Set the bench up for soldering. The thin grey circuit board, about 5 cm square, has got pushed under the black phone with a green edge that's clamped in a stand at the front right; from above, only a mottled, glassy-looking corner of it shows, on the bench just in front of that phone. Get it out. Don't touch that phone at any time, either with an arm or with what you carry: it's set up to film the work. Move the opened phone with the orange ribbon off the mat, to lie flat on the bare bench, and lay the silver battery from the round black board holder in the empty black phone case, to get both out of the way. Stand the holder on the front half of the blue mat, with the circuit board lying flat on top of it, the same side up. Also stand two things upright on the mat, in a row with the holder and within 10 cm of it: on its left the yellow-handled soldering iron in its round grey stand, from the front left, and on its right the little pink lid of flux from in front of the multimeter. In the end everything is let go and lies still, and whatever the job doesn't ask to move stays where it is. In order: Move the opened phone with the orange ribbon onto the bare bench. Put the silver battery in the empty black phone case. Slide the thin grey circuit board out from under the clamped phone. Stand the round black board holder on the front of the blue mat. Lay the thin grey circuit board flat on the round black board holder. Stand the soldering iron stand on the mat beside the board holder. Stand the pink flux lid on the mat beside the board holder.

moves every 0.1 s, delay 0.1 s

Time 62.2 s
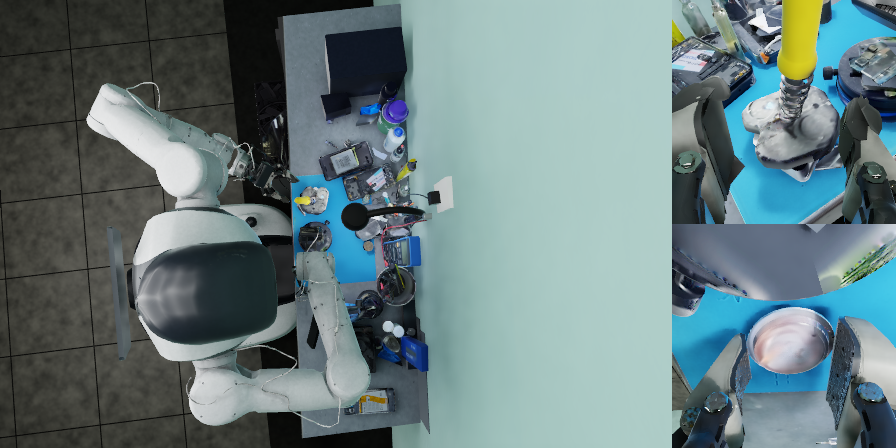C586 R491876246503600500600497505044e508775178 L471847301589515456454523414057e368776338

R499502500500499500517e499505498
R499502500500499500517
R498501501500500501512
hold
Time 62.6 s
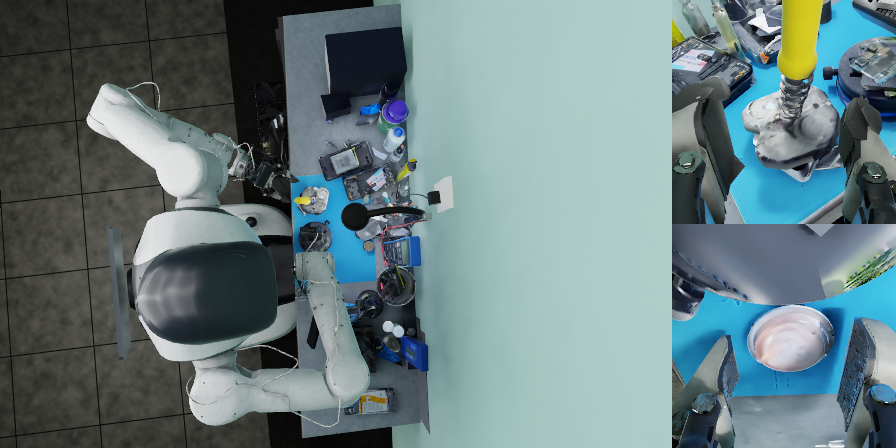C586 R491876246503600500600497505059e508776178 L471847301589515456454523414057e368776338

hold
hold
hold
R500490500
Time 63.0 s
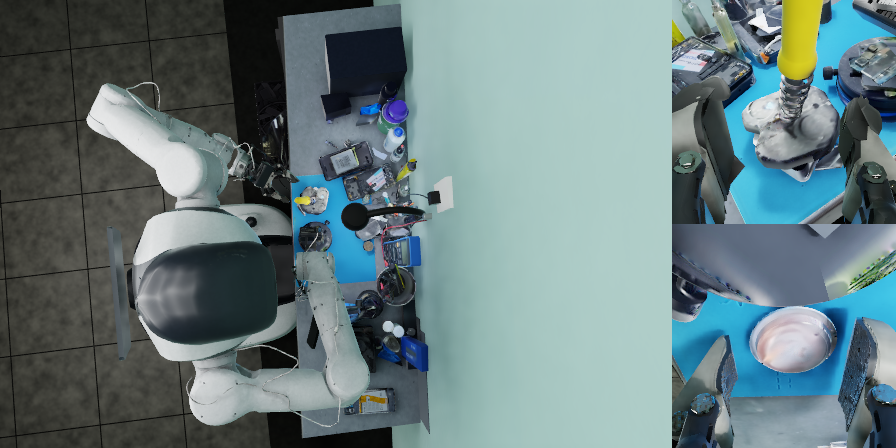C586 R490876246503600500600497505060e508776178 L471847301589515456454523414057e368776338

R500480500
R502468500
R503460500
R503466501
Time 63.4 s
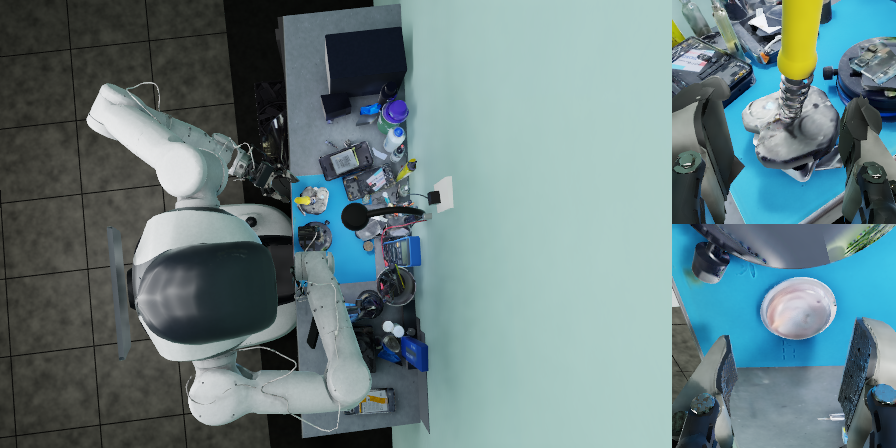C586 R490867246502600500600498505060e509772176 L471847301589515456454523414057e368776338

R503475501
R502488500
R502496500
hold
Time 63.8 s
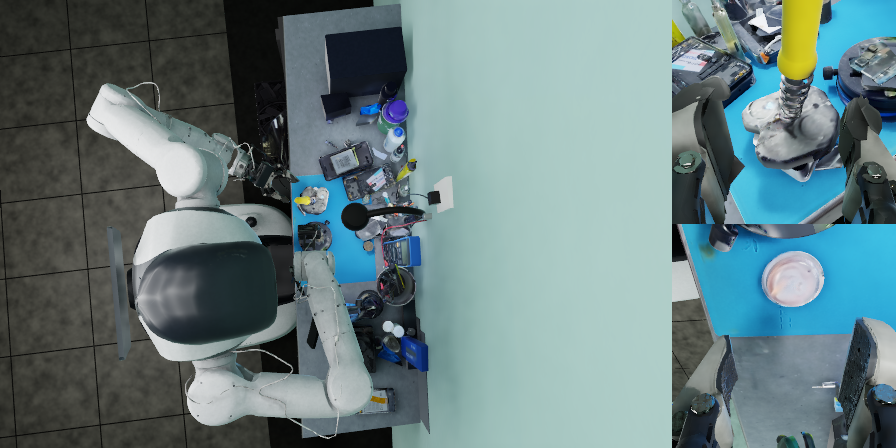C586 R490859246503600500600497506060e509767175 L471847301589515456454523414057e368776338

hold
hold
hold
hold
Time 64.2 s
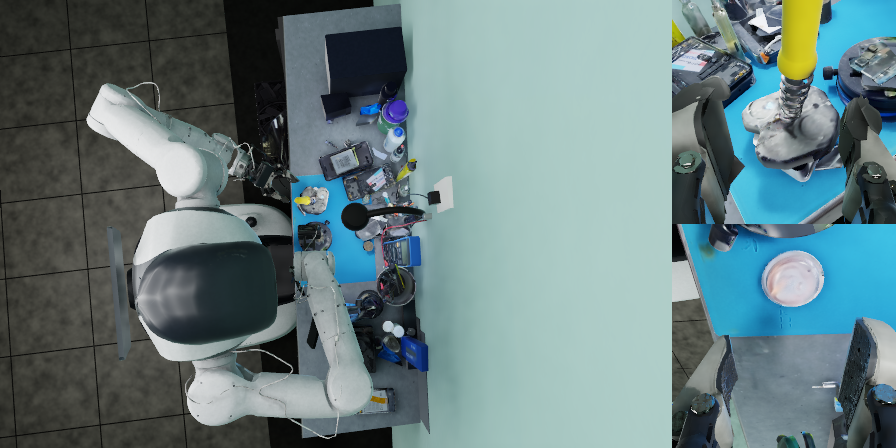C586 R490859246503600500600497505060e509767174 L471847301589515456454523414057e368776338

hold
hold
hold
hold
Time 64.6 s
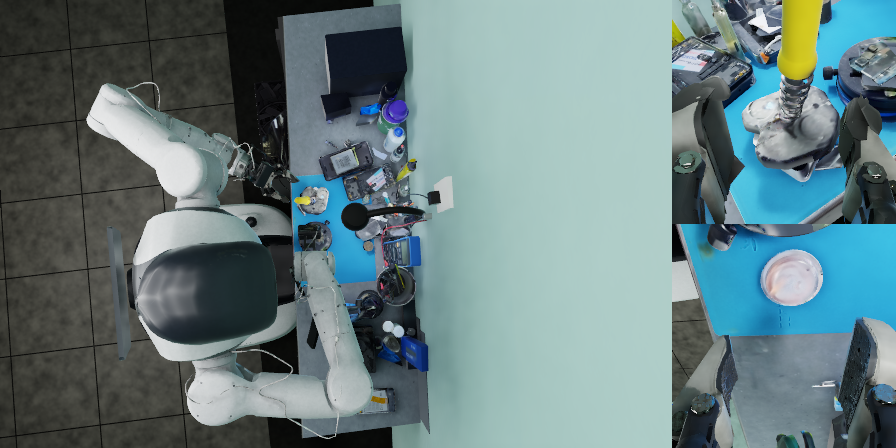C586 R490859246503600500600497505060e509767174 L471847301589515456454523414057e368776338

hold
hold
hold
hold
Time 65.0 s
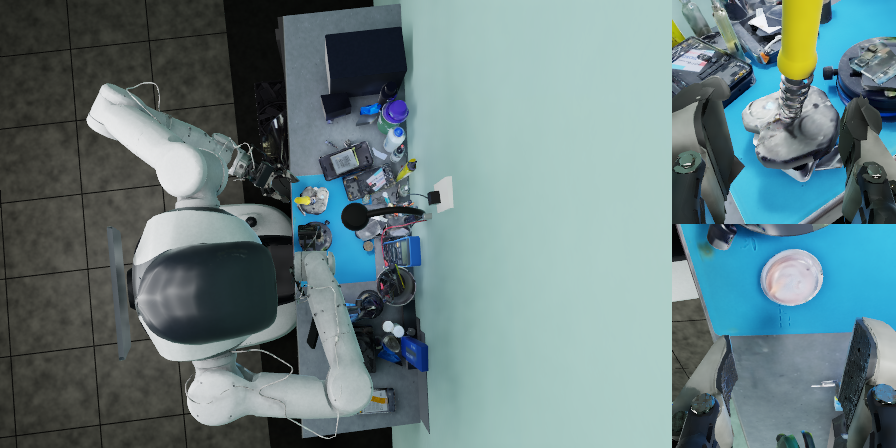C586 R490859246503600500600497505060e509767174 L471847301589515456454523414057e368776338

done
